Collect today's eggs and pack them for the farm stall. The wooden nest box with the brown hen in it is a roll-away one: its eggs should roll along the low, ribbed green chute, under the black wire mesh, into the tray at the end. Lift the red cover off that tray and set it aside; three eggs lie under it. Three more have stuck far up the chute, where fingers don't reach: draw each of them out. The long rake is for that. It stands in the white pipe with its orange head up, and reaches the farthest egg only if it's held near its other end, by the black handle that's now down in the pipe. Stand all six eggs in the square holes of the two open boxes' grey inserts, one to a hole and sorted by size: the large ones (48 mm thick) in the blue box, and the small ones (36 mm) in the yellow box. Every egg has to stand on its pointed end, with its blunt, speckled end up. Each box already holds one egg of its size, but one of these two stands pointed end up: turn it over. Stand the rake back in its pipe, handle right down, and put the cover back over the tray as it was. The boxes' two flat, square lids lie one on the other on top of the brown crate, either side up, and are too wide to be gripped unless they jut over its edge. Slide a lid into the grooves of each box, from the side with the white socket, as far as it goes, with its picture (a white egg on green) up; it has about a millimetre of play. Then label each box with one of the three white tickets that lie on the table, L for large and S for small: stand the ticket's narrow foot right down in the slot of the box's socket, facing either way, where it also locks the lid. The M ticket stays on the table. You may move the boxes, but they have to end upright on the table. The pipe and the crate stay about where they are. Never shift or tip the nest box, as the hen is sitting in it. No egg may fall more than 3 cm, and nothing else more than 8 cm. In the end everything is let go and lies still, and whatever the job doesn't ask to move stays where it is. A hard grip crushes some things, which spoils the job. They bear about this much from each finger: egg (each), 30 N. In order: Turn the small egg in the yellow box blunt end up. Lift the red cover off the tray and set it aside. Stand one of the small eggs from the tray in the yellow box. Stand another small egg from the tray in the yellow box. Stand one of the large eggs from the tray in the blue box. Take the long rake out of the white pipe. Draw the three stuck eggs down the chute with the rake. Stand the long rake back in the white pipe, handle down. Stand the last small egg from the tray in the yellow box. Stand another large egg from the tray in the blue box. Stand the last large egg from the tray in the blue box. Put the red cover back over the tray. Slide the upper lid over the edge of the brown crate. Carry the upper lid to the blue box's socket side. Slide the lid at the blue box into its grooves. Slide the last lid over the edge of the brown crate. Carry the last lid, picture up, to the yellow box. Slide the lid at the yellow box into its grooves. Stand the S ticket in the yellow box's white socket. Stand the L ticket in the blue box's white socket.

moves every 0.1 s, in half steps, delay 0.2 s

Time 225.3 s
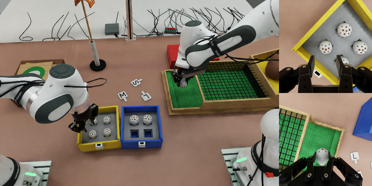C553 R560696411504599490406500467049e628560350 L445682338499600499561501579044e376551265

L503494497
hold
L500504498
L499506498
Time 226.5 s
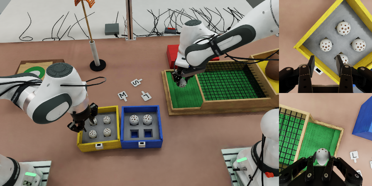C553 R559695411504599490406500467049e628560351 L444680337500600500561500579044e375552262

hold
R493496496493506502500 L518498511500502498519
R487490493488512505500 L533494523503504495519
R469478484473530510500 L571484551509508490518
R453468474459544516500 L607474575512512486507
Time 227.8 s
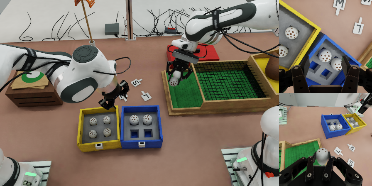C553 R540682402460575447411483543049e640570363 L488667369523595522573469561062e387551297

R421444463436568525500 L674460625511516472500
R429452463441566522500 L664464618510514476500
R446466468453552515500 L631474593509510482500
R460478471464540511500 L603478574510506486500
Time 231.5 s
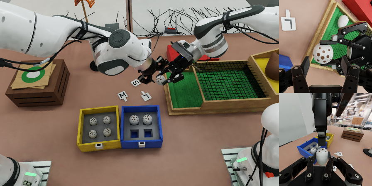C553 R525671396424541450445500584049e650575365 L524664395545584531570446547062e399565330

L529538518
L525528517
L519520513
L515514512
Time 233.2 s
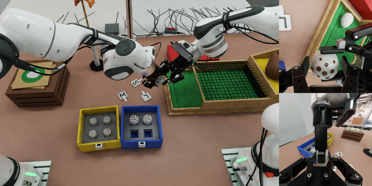C553 R525671396424541450445500583049e650575366 L529673398546584530570446547062e404572335

L499496498
L499496498
L499496498
L499496498
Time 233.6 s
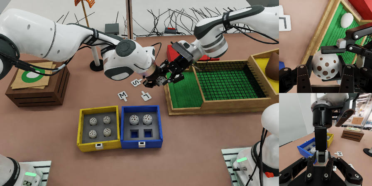C553 R525672396424541450445501584049e650575366 L529674398545584530570445547049e404572335

L499496498
L499496498
L499496498
L499496498
L499496498
L497496497
L497496497
L497496497
L497498497
L497498497
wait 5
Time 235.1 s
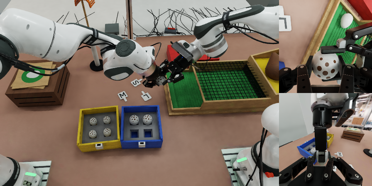C553 R525671396424540449445500583049e650575366 L528673397545584530570445546049e404572334

hold
R501502502500500500514
R501502502500500500514
R501502502500500500513
R503502503
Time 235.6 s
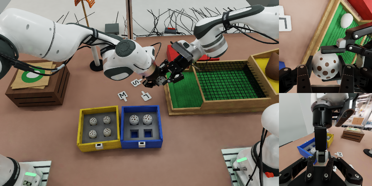C553 R525671395424541449445500583062e650575366 L529673397546584530570445546049e404571334

R503502503 L497502503
R503502503 L495502503
R504504501 L495502503
R504504501 L495502503
R504504501 L495502503
R504502501 L495502503
L495502503
L497502503
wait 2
R511496505 L495490495
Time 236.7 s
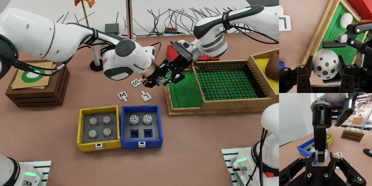C553 R525671396424541449445500583063e650575366 L529673397545584530570445546049e404571334

R520490511 L490480491
R539486526504502491500 L472466472497498503500
R554484539506504483500 L457456452494498507500
R565492552517510459500 L433468415486492515500
R570502557524516438500 L416482384482490522500
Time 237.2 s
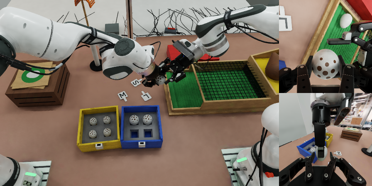C553 R528670400423541452447500585063e650573363 L527670396545584530570446548049e402568332

R568516559534522416500 L403510353476486531500
R563528560542526399500 L398530335470484536500
R563536560547530390500 L395540329467480539500
R565538562549532389500 L399544330467478539500
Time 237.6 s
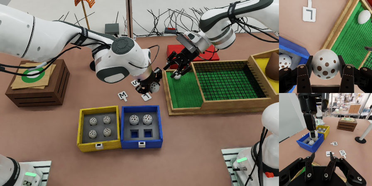C553 R538672411435567464457507590063e643564355 L515671376530593521573464558049e397561323

R562530563542544401500 L410540345470478536500
R558524564535554418500 L421536358474478530500
R548518562522576446500 L443524392480482522500
R540516562513592466500 L461516418484486514500
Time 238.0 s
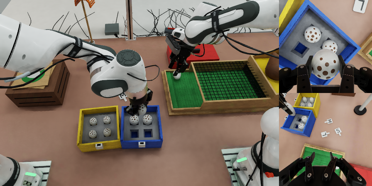C553 R546678419478597490481505598063e627557345 L499679351507600506572491569049e396556314

R534514562506606485500 L483502452490490508500
R528512559504614493500 L498494475495492503500
R521512555505618497500 L509488488498494500500
R516514552504620499500 L513486491
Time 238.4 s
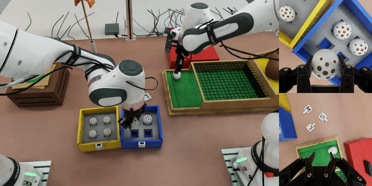C553 R553680427491600502534501594063e622556343 L493683342499600500570501572049e395555312

R510516548504620501500 L515486491
R510516550504620501500 L515486491
R508526548502612500500 L514486493
R505536545502604500500 L511488497
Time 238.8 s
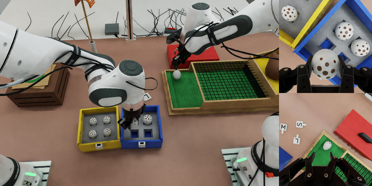C553 R557682434496600508589500546063e621557345 L493682341499600499568501573049e395555311

R500556533502578500500 L508492500
R496570524502558500500 L503496503
R492570515502532500500 L501500504
R489562510502516500500 L499502504
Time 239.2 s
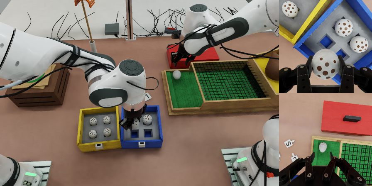C553 R559688437499600510600500506063e619559348 L495680340500600500568500573049e395555310

R489542510 L500504502
R489524510
R491510510 L503502497
R491506510 L503502497
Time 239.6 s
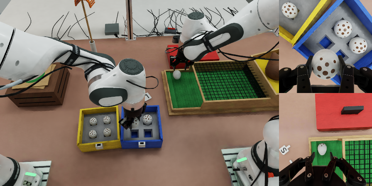C553 R559694437499600509600501501063e619562352 L494681341500600500568500574049e395555310

R492506508 L502502499
R492506506
R493508504
R497506503
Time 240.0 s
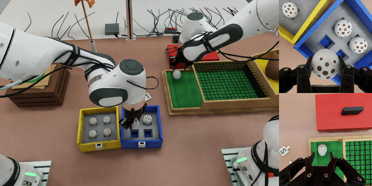C553 R559694438500599510600500501063e618562352 L494681341500600500568500574049e395555310

R500504502
hold
hold
hold
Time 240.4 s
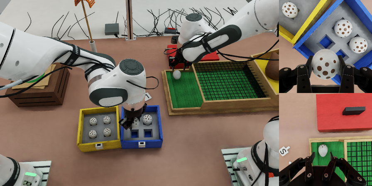C553 R558695438500599511600500501063e618563353 L494680341500600500568500574049e395555310

hold
R500504500 L502516500
R500512500 L502528500
R500526502 L502554500
R499540504 L504578501
R497552503 L506592501
R497556505 L507600498
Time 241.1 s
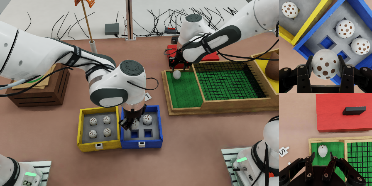C553 R558697439500599511600500501063e617564354 L494685341499600499568502573049e397557313

R495552505 L505584495
R496544507 L505564497
R497532505 L504536499
R497522505 L504514501507500496500
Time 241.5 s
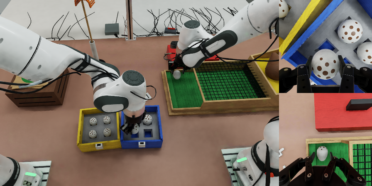C553 R558705439500599510600500501063e616567359 L494698340498600497568504573049e401561320

R497514503 L505504503507500496500
R497508503 L505502503507500496500
R500504502 L503508503507500498500
L501514502507500498500
